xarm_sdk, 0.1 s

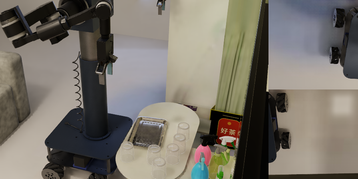R 345 -493 592, -2 0 -100, 1 -100 0, 84. L 350 477 588, 1 0 -100, 5 -100 0, 84. Base. Camera 925 -1842 1408, -27 82 -51, 95 31 0
right.set_servo_cartesian([345.1, -492.6, 591.7, -179.7, 1.3, 0.3])
right.set_gripper_position(850)
left.set_servo_cartesian([349.9, 477.2, 587.6, -179.8, -0.3, 2.6])
left.set_gripper_position(850)
base.move(0.0, 0.0, 0.0)

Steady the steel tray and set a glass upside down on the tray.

right.set_servo_cartesian([345.2, -492.5, 591.9, -179.7, 1.3, 0.4])
left.set_servo_cartesian([359.9, 439.1, 564.3, -179.8, -0.5, -0.9])
base.move(0.0, -0.2, 0.0)
